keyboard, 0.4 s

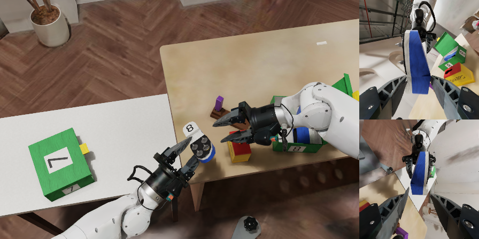R 114 827 414, -82 57 1, -54 -78 30, 49. L 43 871 397, 69 -19 70, 54 78 -32, 50. Camera 1051, 0 88 48, 100 0 0

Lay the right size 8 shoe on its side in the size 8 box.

R> a1 r1 s2 j1 L> r1 s1 x41
